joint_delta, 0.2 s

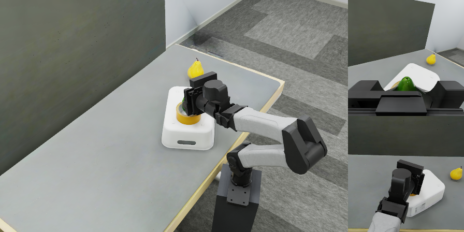R joints -36 42 19 8 9 3, 224 -192 151, 68 -68 -26, -71 -71 -1, 48. Camera 45 759 979, 18 -71 -68, -97 -25 0

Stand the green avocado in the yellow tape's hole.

R496507499501480500489
